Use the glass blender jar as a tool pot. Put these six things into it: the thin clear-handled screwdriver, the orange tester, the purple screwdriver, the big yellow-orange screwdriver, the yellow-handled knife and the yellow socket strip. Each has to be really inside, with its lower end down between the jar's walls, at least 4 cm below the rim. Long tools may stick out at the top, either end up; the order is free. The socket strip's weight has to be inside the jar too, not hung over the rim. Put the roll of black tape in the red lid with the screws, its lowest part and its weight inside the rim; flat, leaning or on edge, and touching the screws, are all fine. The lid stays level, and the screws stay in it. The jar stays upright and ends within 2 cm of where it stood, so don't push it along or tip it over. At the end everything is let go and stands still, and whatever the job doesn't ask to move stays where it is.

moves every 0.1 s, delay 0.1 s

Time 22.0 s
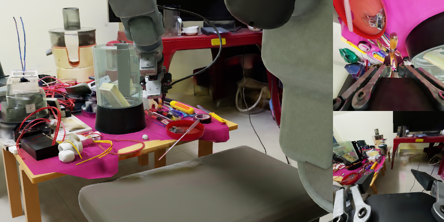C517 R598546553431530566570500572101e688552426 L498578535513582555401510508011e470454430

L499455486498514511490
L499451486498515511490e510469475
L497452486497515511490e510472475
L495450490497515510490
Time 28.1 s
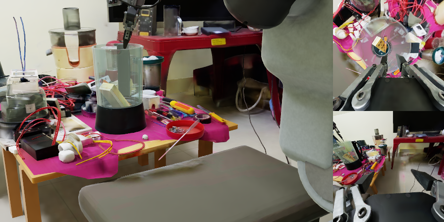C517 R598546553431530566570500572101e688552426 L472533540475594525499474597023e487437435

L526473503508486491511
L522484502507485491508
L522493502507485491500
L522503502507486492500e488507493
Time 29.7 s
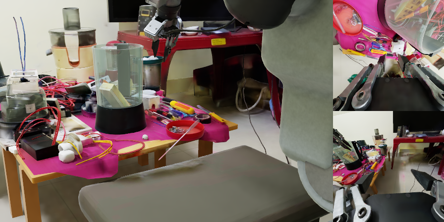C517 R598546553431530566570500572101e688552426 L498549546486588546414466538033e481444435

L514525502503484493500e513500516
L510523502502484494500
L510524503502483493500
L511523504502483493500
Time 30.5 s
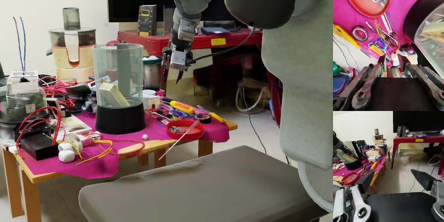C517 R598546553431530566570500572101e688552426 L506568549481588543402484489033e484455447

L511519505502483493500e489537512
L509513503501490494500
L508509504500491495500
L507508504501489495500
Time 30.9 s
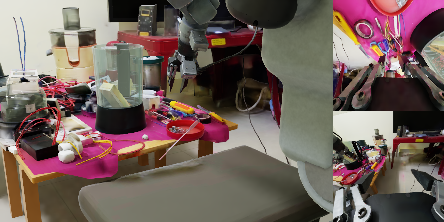C517 R598546553431530566570500572101e688552426 L509574550479589540405492470033e482465452

L508510504501490496500e495525507
L504506502500494498500e492524502
L506505502501494497500
L504504503501494497500
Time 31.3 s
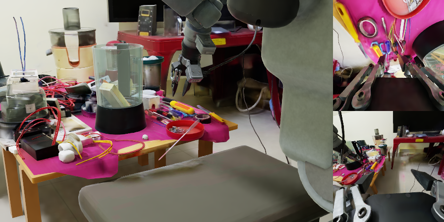C517 R598546553431530566570500572101e688552426 L511577551478590539409495460033e481471454

L505506501500494497500
L504505502501493497500e496519502
L505505502501493497500e495521502
L505506502500495497500
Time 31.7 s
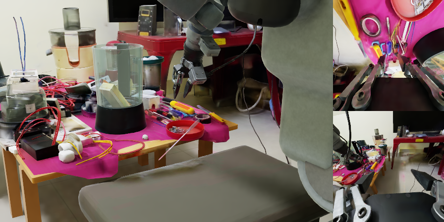C517 R598546553431530566570500572101e688552426 L512580551478590537412498452033e481476455

L502502502500498498500
L501499502
L501498501
hold
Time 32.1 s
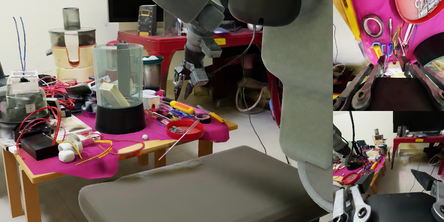C517 R598546553431530566570500572101e688552426 L513580551479591537413500450033e481479456

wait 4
L500514504500501500500
L499529509500503500500
L498528505
L496523503e497526501
L497521507e497529500
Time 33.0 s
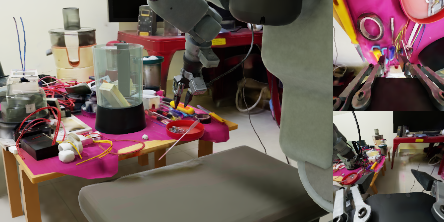C517 R598546553431530566570500572101e688552426 L513589555479590538412500453033e482485457

L498523504
L497516503
L499509503
L499507501e498512498
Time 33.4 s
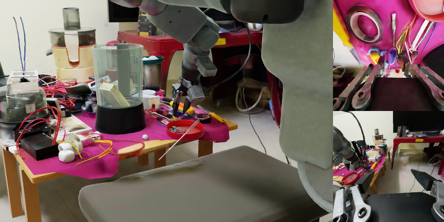C517 R598546553431530566570500572101e688552426 L512595556480591537412500452033e481491458

L500504501e497511498
L501503499
L500502499500501500467
L500502498500501500467
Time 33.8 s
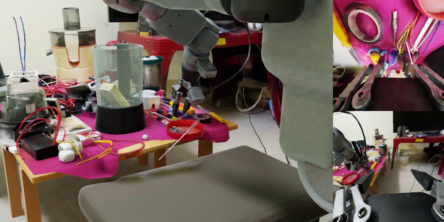C517 R598546553431530566570500572101e688552426 L512596557480590538412500452028e481494457

L500502498500500500477
L500502498500500500480
L500502498499500500480
L500502499499500500480
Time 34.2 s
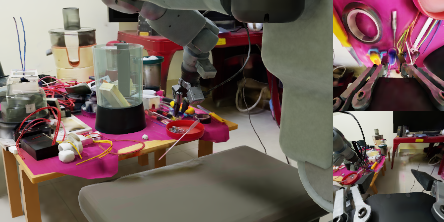C517 R598546553431530566570500572101e688552426 L512596556480590538412501453021e481494457

L502489495
L504476492
L507458491
L508448492e487483487
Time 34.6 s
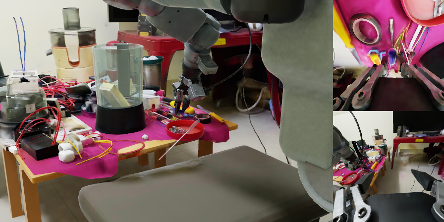C517 R598546553431530566570500572101e688552426 L512591553480591536412499452021e480492456

L506464497e491492491
L505485501
L501497501
L499497502
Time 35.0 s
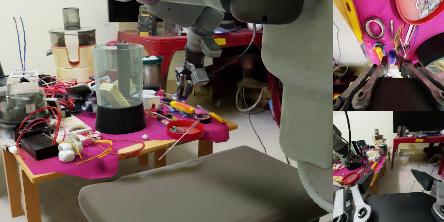C517 R598546553431530566570500572101e688552426 L514581551480591537412500453021e477488454

L499497502
L499497502
L499497502
L500497502
L500498501
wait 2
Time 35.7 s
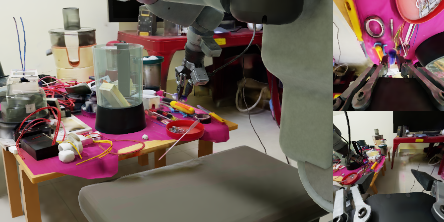C517 R598546553431530566570500572101e688552426 L514580551480591537412500453021e477488453

hold
L500487500500496497490
L499473499500492494490
L497458500501487491490
L496453499500485489490
L496451499500485489490
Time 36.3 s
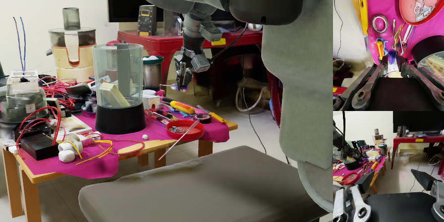C517 R598546553431530566570500572101e688552426 L514569550484593534420508441021e475484451

L495450500500484489490
L496450499500484489490
L496450500501484489490e499472491
L495451499501484489490e500469490
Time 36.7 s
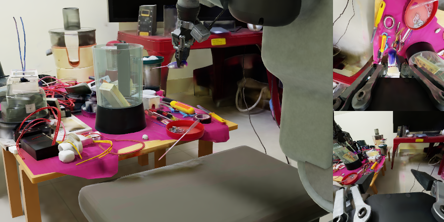C517 R598546553431530566570500572101e688552426 L513547549494595531440521423021e473477447

L492451499500484490490
L492452498499484490490
L494451499500484489490
L492454498501484489490e501474488
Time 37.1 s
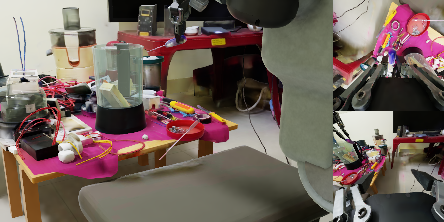C517 R598546553431530566570500572101e688552426 L512528547501596529462527412021e473467444

L489457498500484489490e501472486
L482462497499484490490
L480467496499484489490
L479473495499484489490
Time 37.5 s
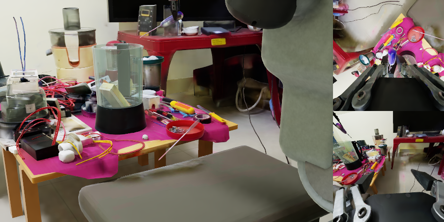C517 R598546553431530566570500572101e688552426 L508515546509595529483531406021e473460440

L479477494499485489490e498484484
L479484493498485488490e497484484
L473489493497484489490
L475500493496485488490
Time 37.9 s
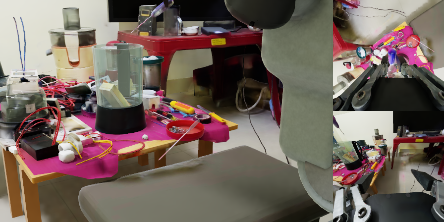C517 R598546553431530566570500572101e688552426 L499506542520593530512528405021e470457433

L477507493496486487490
L479516493496487486490e490506488
L479519493495487486490e491505488
L475524493494487487490
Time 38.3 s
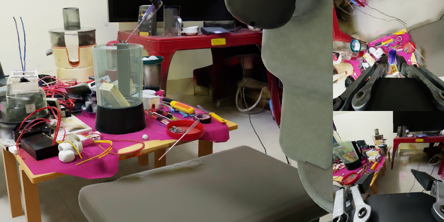C517 R598546553431530566570500572101e688552426 L493509540531590530531520407021e467460429

L477526494495487486490
L477531494495487486490
L479532495495488486490
L481534497495490487490e493517498
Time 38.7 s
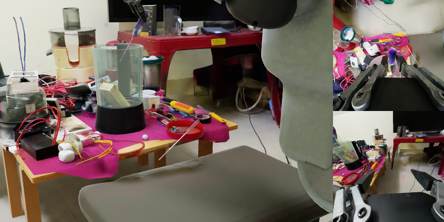C517 R598546553431530566570500572101e688552426 L483520537544585530551504414021e462467426

L482535499495491488490e496515501
L482533499495492492490
L486534501496494494490
L491535504497496495490
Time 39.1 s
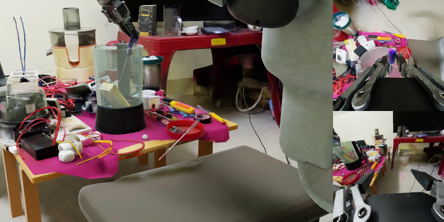C517 R598546553431530566570500572101e688552426 L478533536552580530560491420021e460474427

L493536505498497496490
L496525504498498497490
L498520503
L500518504
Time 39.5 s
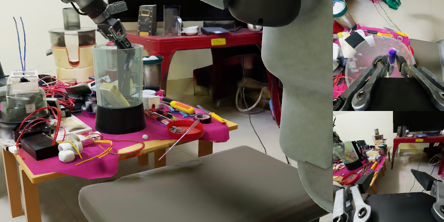C517 R598546553431530566570500572101e688552426 L476543538554579530561487422021e460479429

L500519503
L500515503e504501507
L500512503499500499490e504499507
L498511501
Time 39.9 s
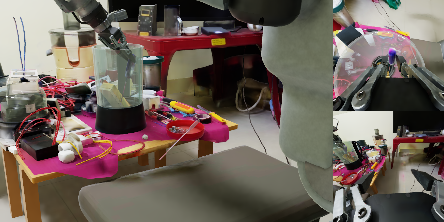C517 R598546553431530566570500572101e688552426 L476548539555578530561486422021e461481431

L498509502
L499510501
L501510501
L500509502
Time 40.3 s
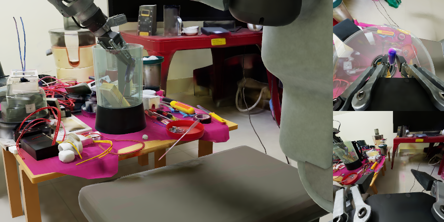C517 R598546553431530566570500572101e688552426 L475551539555578529561486422021e462482433

L500506501499500500514
L500503501499500500512
L500502500499500500511
L500502500
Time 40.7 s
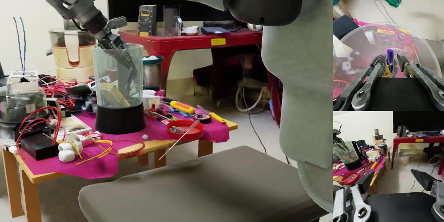C517 R598546553431530566570500572101e688552426 L475553540555578529561486422032e462483434

L501502500
L501502500
hold
hold
